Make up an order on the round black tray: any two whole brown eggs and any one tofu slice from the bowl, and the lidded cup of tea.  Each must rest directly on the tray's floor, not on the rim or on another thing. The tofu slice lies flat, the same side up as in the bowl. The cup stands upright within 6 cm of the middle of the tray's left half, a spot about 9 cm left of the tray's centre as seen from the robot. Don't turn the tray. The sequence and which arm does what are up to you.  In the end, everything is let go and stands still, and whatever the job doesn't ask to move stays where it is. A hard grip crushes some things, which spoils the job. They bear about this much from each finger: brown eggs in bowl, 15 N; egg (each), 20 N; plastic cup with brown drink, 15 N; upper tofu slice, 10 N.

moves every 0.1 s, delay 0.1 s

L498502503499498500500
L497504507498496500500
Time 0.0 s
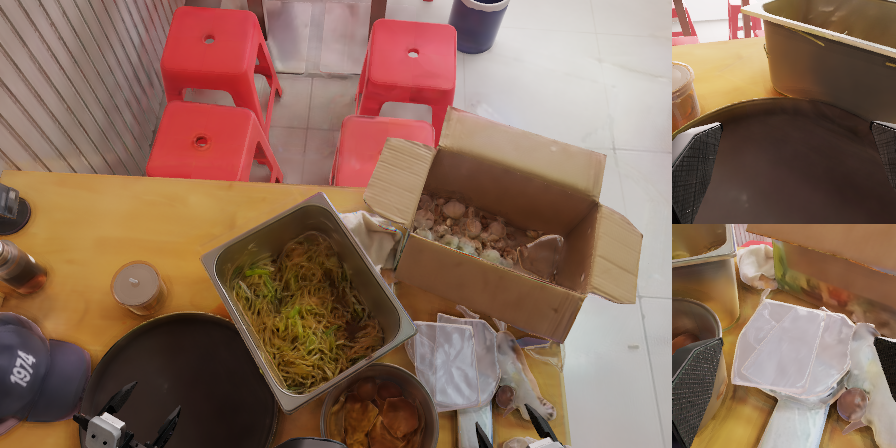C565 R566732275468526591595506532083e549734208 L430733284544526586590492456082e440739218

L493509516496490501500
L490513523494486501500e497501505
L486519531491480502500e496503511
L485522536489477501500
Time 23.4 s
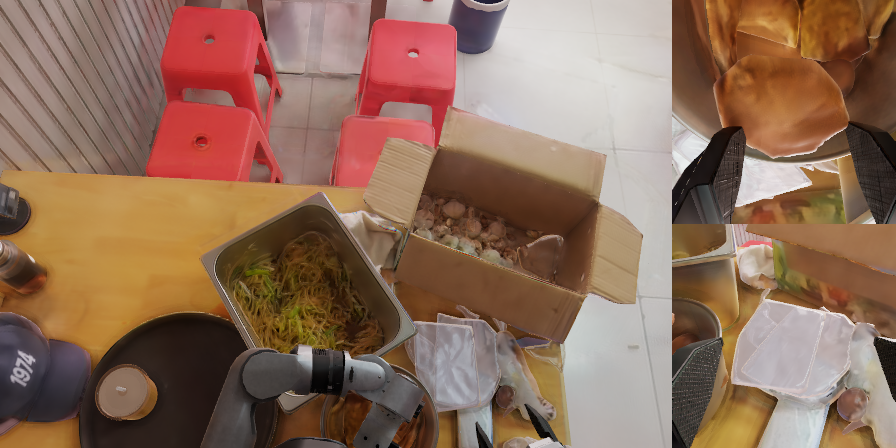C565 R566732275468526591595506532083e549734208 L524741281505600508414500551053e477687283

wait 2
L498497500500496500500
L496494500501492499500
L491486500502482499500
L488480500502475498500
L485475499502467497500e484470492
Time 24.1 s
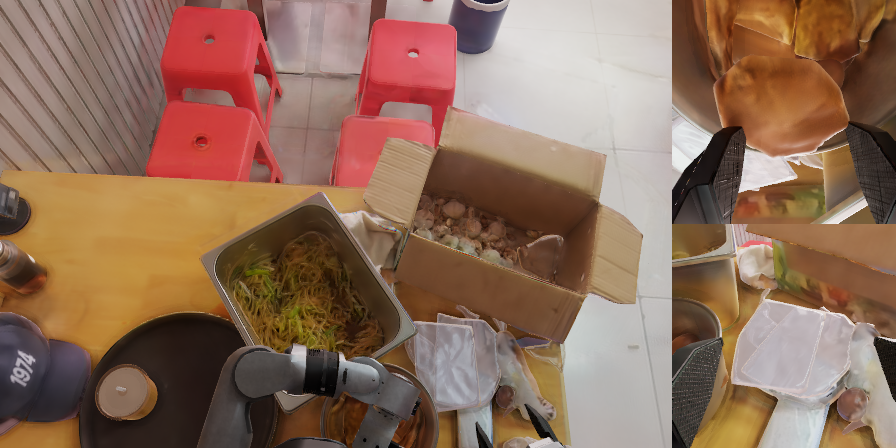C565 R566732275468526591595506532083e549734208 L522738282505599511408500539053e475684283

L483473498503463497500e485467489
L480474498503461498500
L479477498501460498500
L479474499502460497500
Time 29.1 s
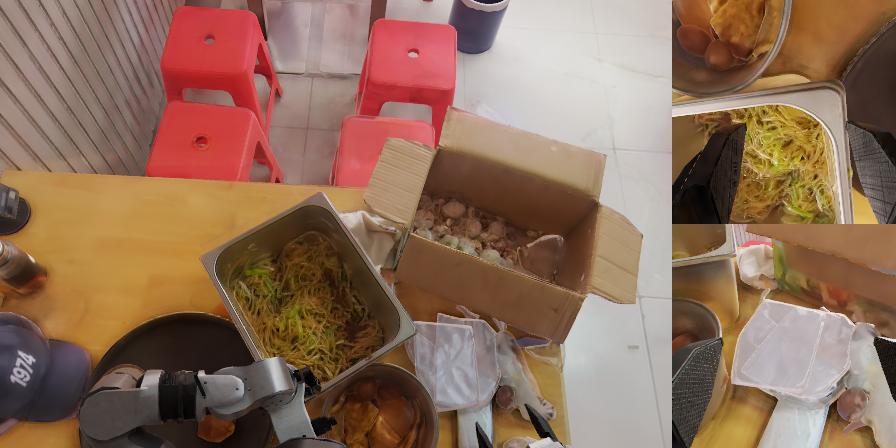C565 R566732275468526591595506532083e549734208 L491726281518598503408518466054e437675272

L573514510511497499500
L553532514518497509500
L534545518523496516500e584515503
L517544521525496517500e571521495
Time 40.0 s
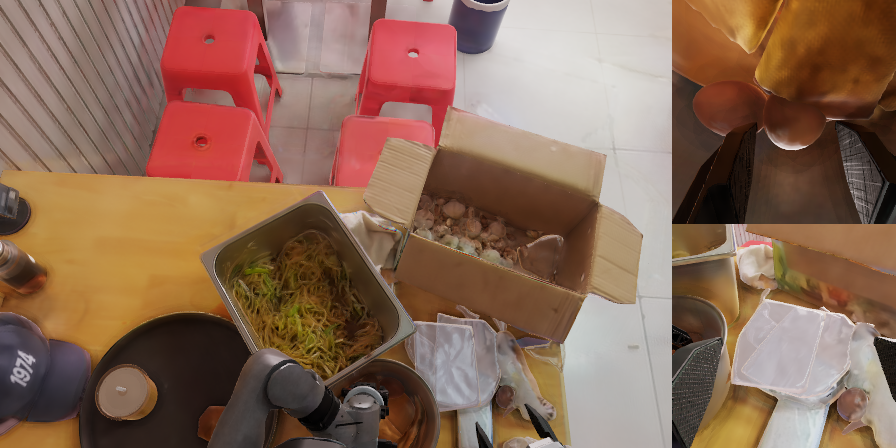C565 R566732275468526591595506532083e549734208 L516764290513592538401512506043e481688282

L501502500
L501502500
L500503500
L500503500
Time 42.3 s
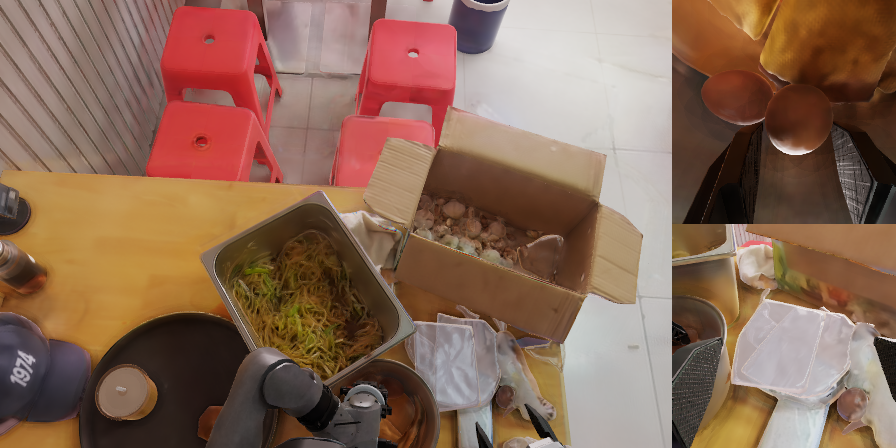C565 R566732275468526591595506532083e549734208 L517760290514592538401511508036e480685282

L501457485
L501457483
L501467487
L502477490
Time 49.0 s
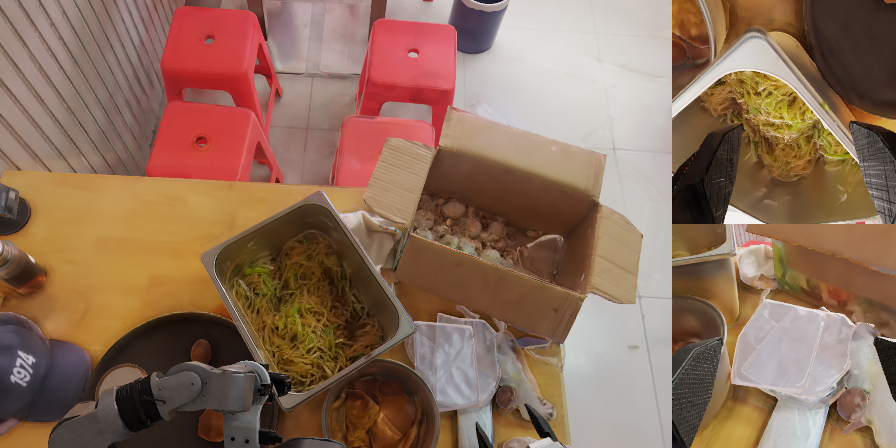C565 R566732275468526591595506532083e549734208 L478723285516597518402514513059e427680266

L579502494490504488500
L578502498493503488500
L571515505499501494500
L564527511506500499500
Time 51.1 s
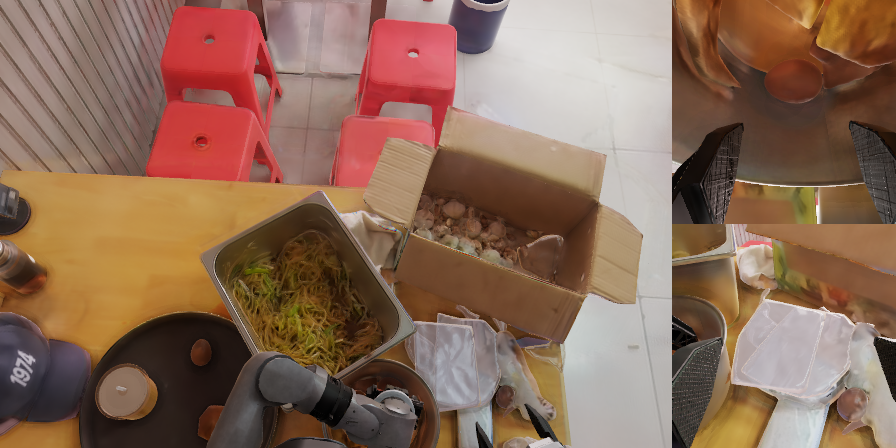C565 R566732275468526591595506532083e549734208 L526752286510593536403500526059e481691283

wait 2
L500504502
L500508504
L500518508
L501525510
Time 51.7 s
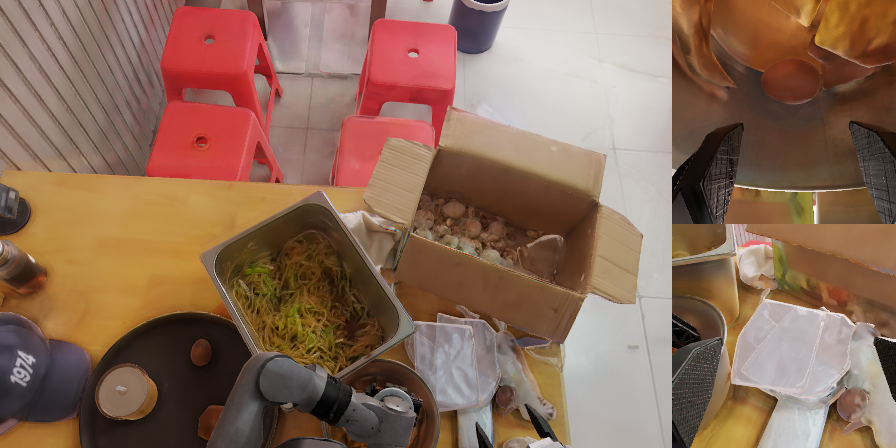C565 R566732275468526591595506532083e549734208 L526754287509593536403500525059e481692283

L501526511
L501522511
L501518510
L501516508
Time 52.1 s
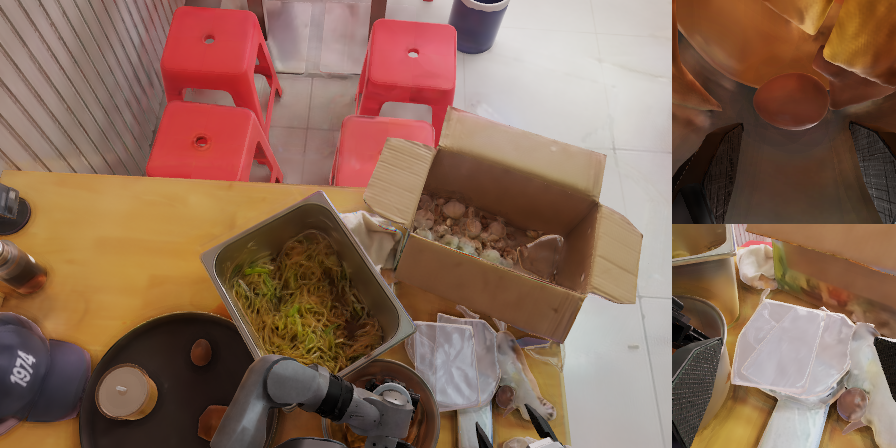C565 R566732275468526591595506532083e549734208 L526762291510593536403500525059e482697283

L501512506
L501509504
L501505502500501500495
L501503500500501500495
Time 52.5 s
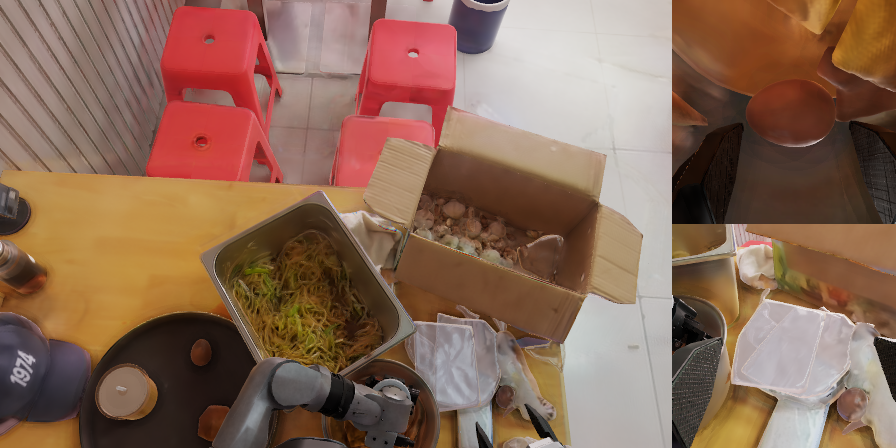C565 R566732275468526591595506532083e549734208 L527766293510593536403500525058e482700282

L500501499500501500494
L500501499500501501494
L500501499500501501494
L499501499500501501494
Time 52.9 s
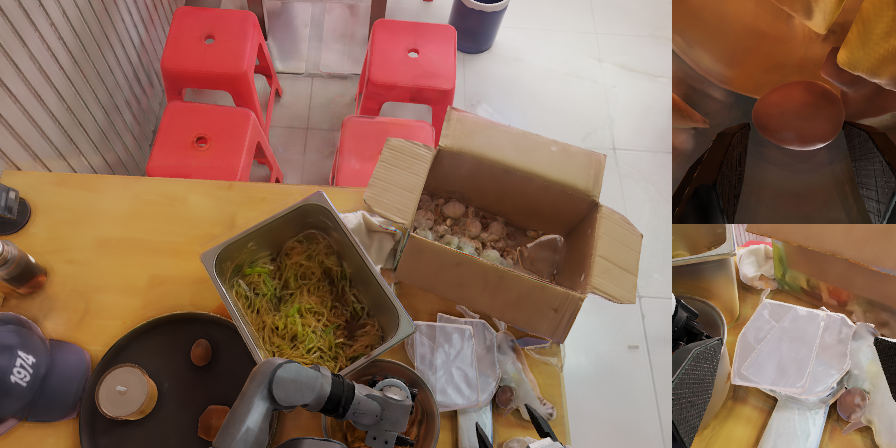C565 R566732275468526591595506532083e549734208 L527767293510593536403501526050e482700282

L499500499500500500494
L499500499500500500494
L500500500500500500495
L500500500500500500495
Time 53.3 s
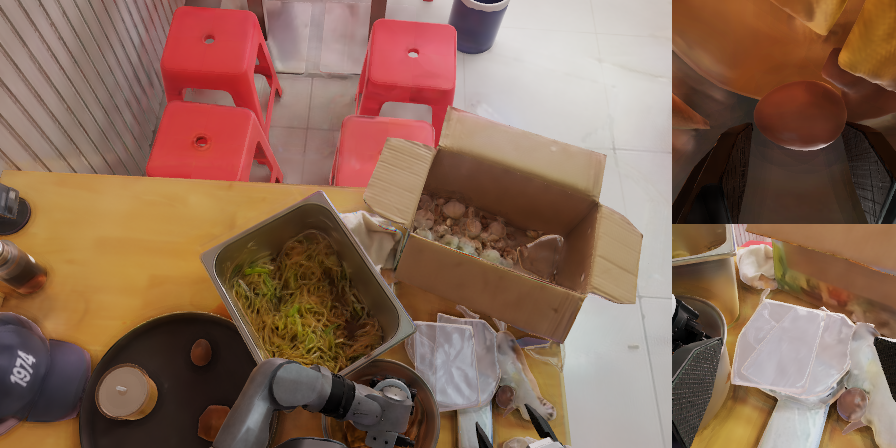C565 R566732275468526591595506532083e549734208 L527767293510593536403501526048e483700282

L500495500500500500507
L499491499
L500480498
L501473496
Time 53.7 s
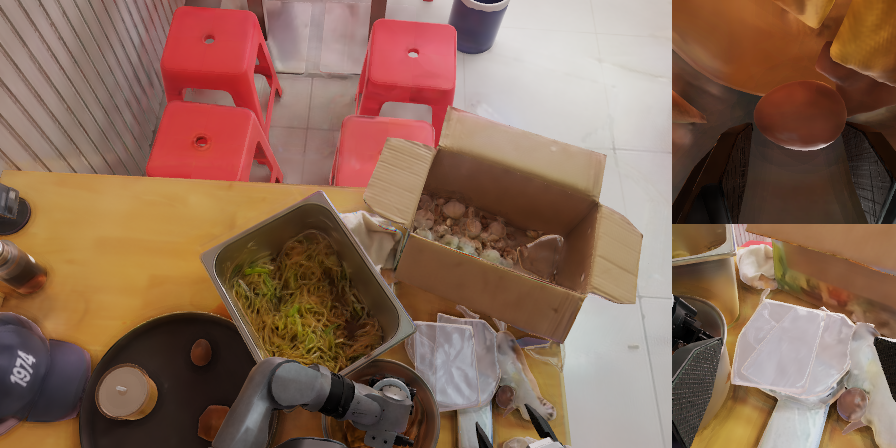C565 R566732275468526591595506532083e549734208 L527765293510592537403500526048e482698283

L501464489
L500458482
L501457479
L501460479e494480498
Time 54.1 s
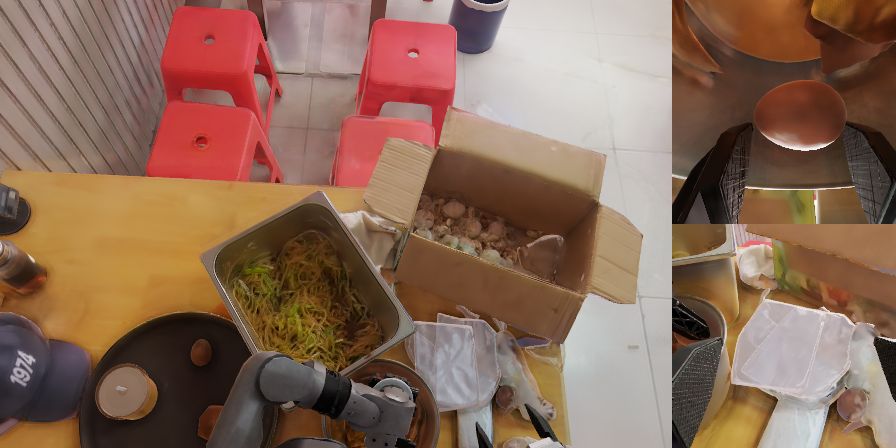C565 R566732275468526591595506532083e549734208 L526752291510592538404499527048e480691283

L501471484
L501478489
L501488494
L502494497
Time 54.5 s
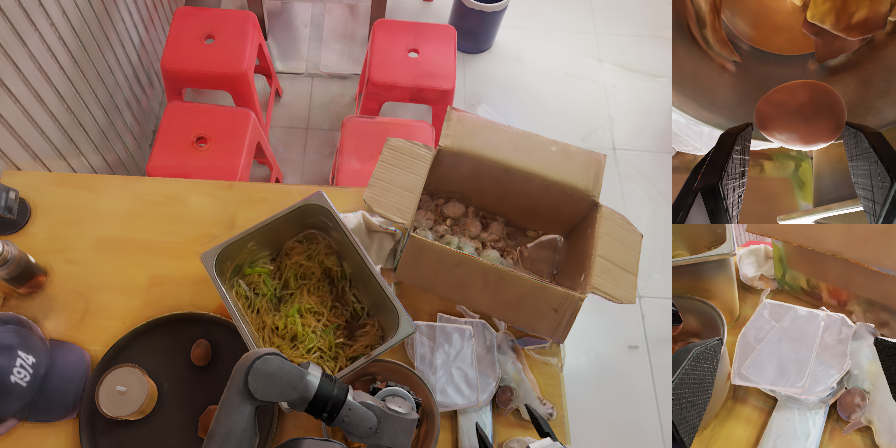C565 R566732275468526591595506532083e549734208 L525743286510592537404499527048e479686283

L502497498
L502497499
L502498499
L502498499
L502498499
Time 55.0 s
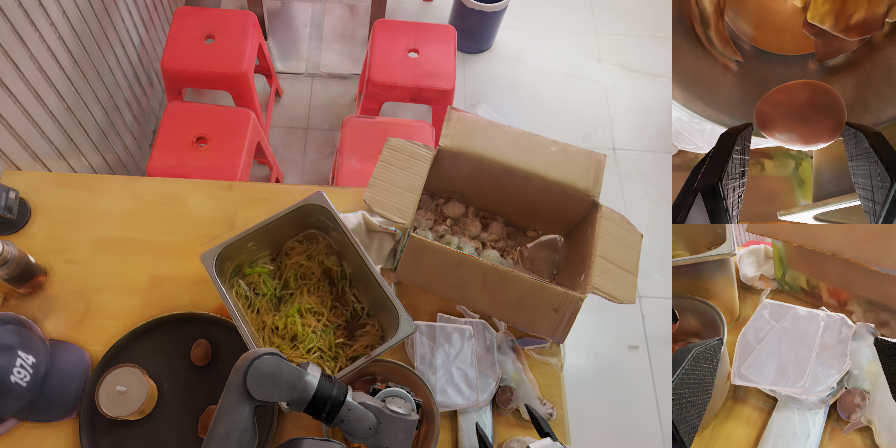C565 R566732275468526591595506532083e549734208 L525743286510592537404500527048e479686283

L501498500
hold
hold
hold
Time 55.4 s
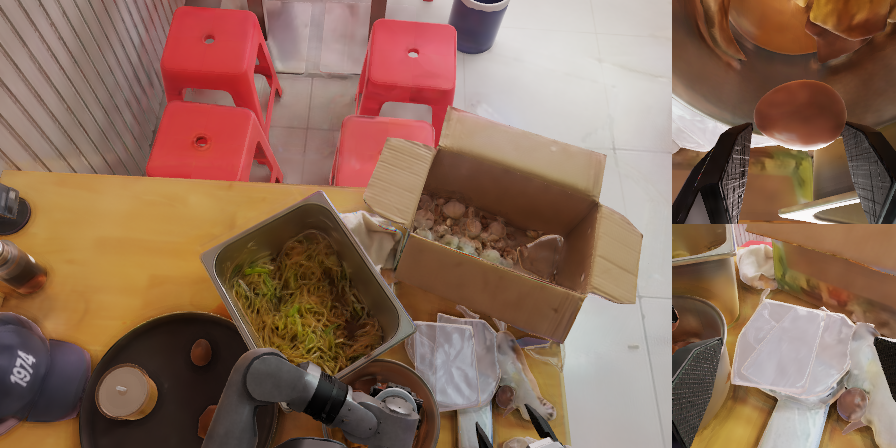C565 R566732275468526591595506532083e549734208 L526742286510593537404500526048e478685283

L496495500498500499500
L492490499496500498500
L482477497490500496500
L474467493485501494500
L458456493481500493500e438480496
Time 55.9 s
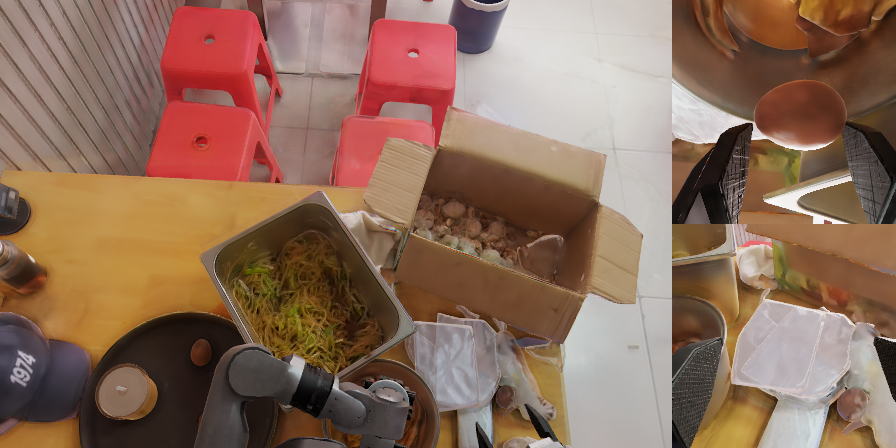C565 R566732275468526591595506532083e549734208 L521736287513594531403506523048e471683284

L449453489480501493500e432482488
L436465492487499497500
L429480492495499501500
L423497498504498507500
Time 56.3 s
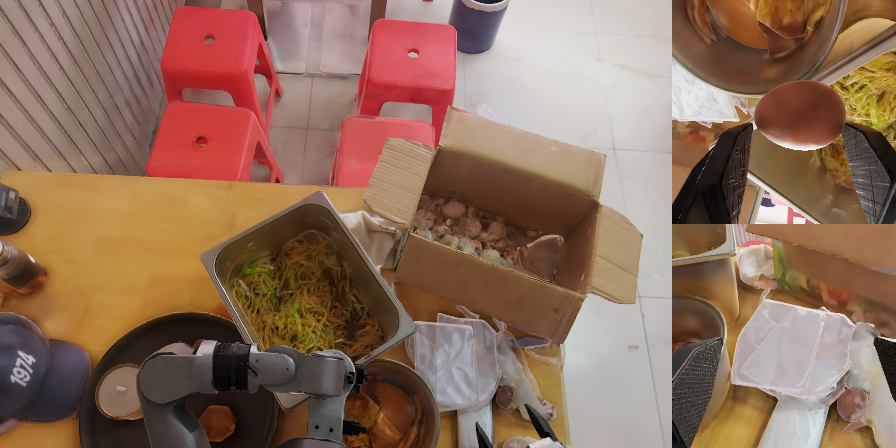C565 R566732275468526591595506532083e549734208 L501721289518597516402516514048e446678280

L421507501509497511500
L421514504512496513500
L420517507513495513500
L429534506511496511500
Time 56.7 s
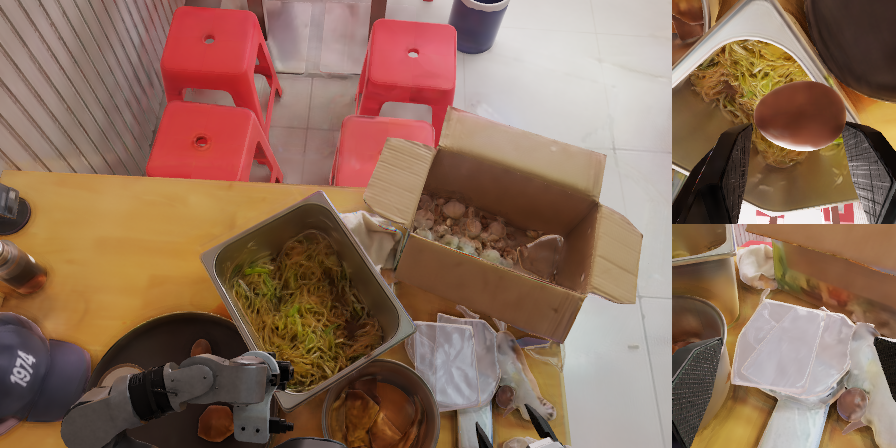C565 R566732275468526591595506532083e549734208 L473722291508596528400507507048e426681266

L437550505508497509500
L455568502505498506500
L468576502503498503500
L482573501502498500500
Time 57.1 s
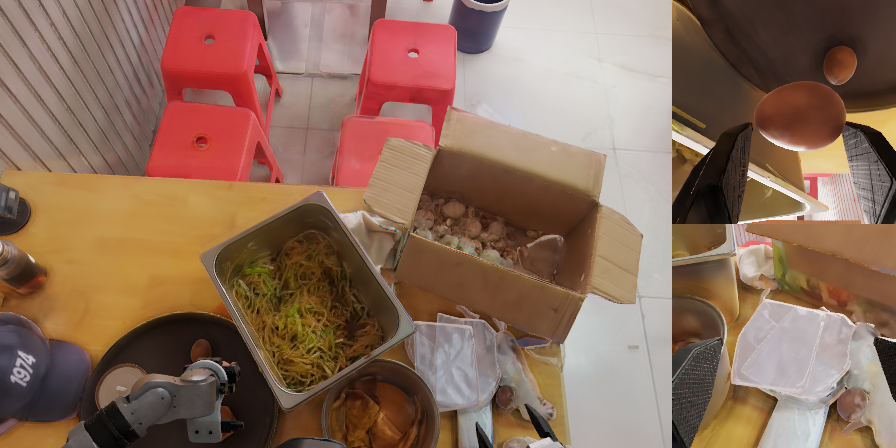C565 R566732275468526591595506532083e549734208 L452739294499593536400500499048e417687252

L486565502502498499500
L493551502
L495542501
L497527500
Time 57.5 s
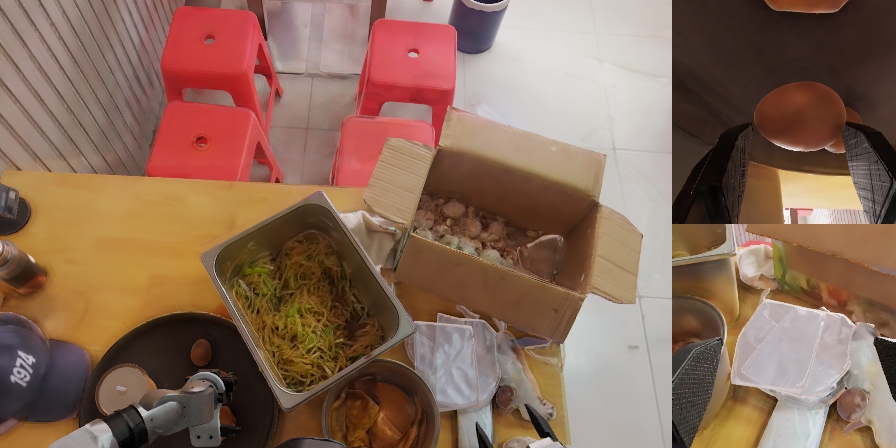C565 R566732275468526591595506532083e549734208 L448761294500593537400501497048e417691254

L498517498
L499508497499500500514
L500506496498501500513
L500505495498501500508
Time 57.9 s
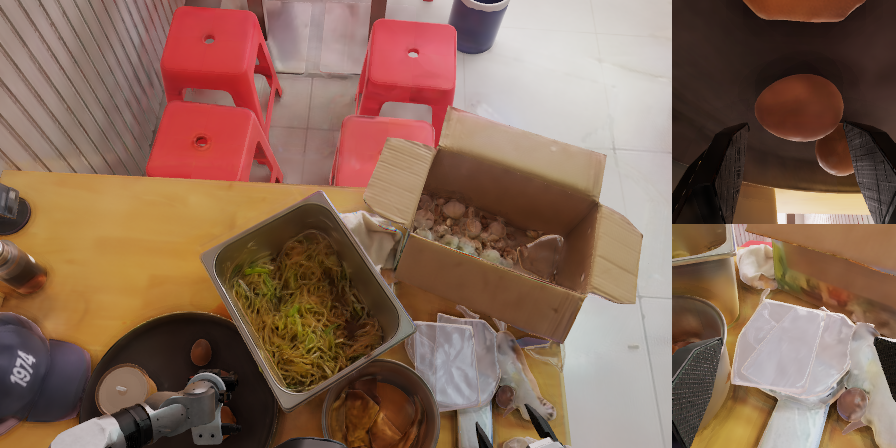C565 R566732275468526591595506532083e549734208 L447765296499592539400501496056e417694257

L501505494
L501505494
L501505494
L501503495
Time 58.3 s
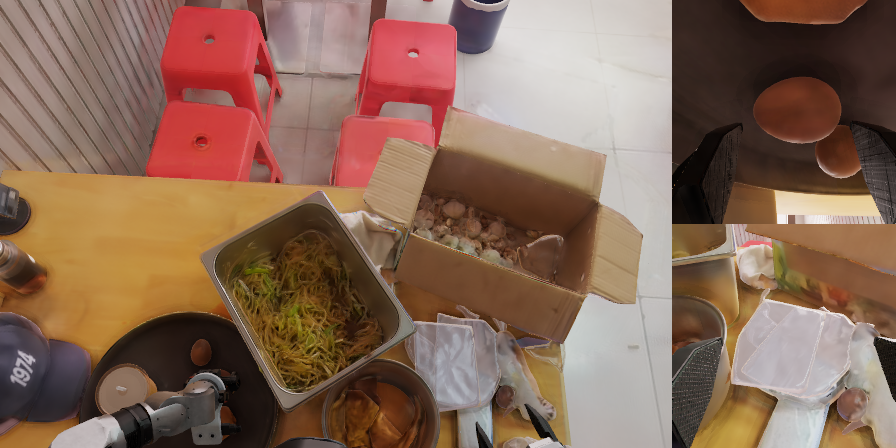C565 R566732275468526591595506532083e549734208 L447766295499592538400501496060e418694257

L501502497
L501501498
hold
hold
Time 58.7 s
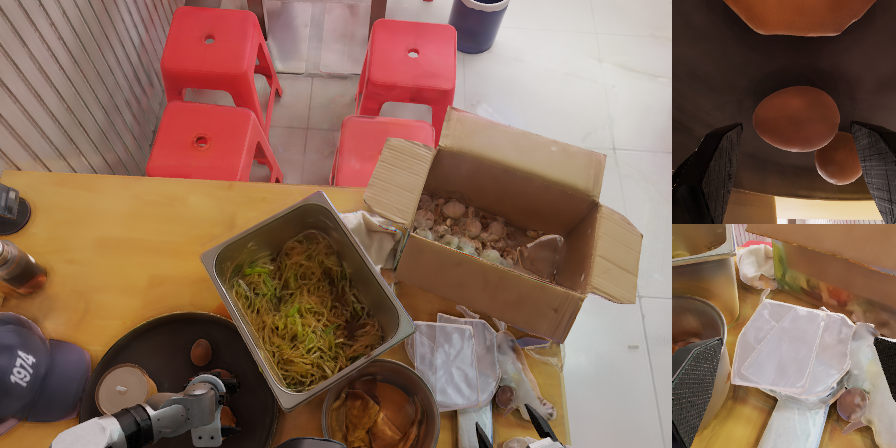C565 R566732275468526591595506532083e549734208 L447766294499593538400500496060e417694257

hold
L500495500
L500491500
L500479499
L500469499
L501457497
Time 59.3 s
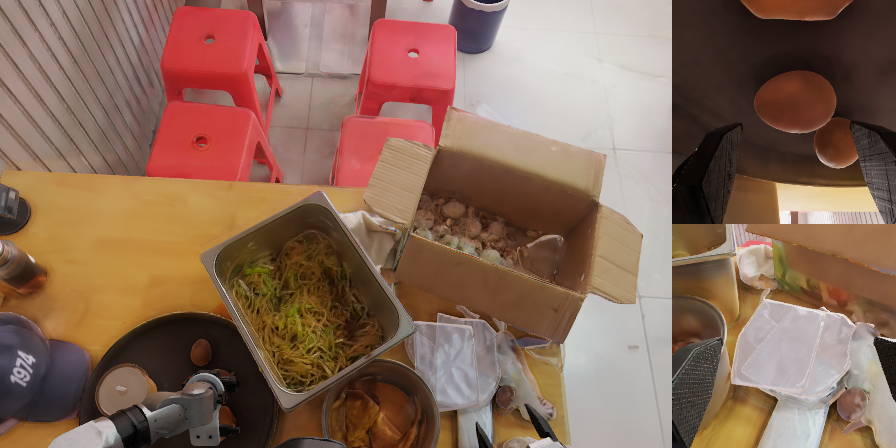C565 R566732275468526591595506532083e549734208 L447762295499592539400500497060e417692255

L503451495
L503453493
L504459493497501499500
L503471494
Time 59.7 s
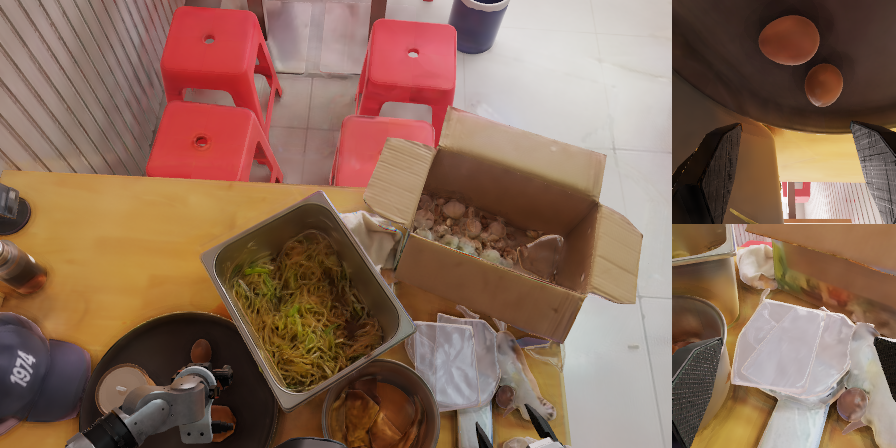C565 R566732275468526591595506532083e549734208 L447746295498592540400499497060e417687248

L502479497
L500489498
L500494500
L500497501
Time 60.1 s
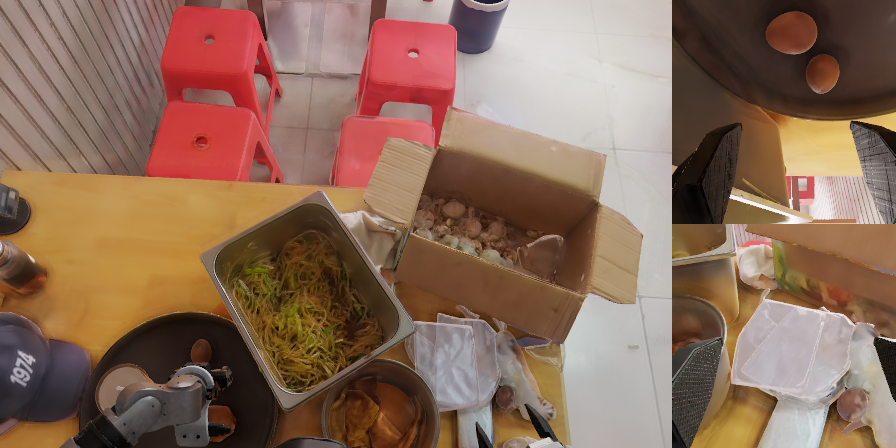C565 R566732275468526591595506532083e549734208 L447739293499593538400499498060e417686246

L500498502
L500498502
L500498502
L500498501
